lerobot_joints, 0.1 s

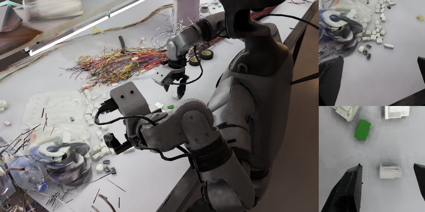R joints -82 -48 72 -9 40 74 43, 270 -107 35, -1 8 -100, 97 -22 -2, 56. L joints 40 64 104 -37 -63 86 -59, 156 278 222, 73 -33 -60, -36 -93 7, 80. Camera -156 624 656, 43 -65 -63, -83 -55 0
{"right_j1.pos": -81.7, "right_j2.pos": -48.3, "right_j3.pos": 72.4, "right_j4.pos": -8.9, "right_j5.pos": 40.1, "right_j6.pos": 73.8, "right_j7.pos": 42.8, "right_grip.pos": 70, "left_j1.pos": 40.0, "left_j2.pos": 63.8, "left_j3.pos": 104.4, "left_j4.pos": -36.7, "left_j5.pos": -62.8, "left_j6.pos": 86.4, "left_j7.pos": -58.8, "left_grip.pos": 100}

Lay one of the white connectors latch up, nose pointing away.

{"right_j1.pos": -94.1, "right_j2.pos": -27.8, "right_j3.pos": 90.6, "right_j4.pos": 9.1, "right_j5.pos": 36.2, "right_j6.pos": 85.5, "right_j7.pos": 51.9, "right_grip.pos": 71, "left_j1.pos": 40.0, "left_j2.pos": 63.8, "left_j3.pos": 104.4, "left_j4.pos": -36.7, "left_j5.pos": -62.8, "left_j6.pos": 86.4, "left_j7.pos": -58.8, "left_grip.pos": 100}
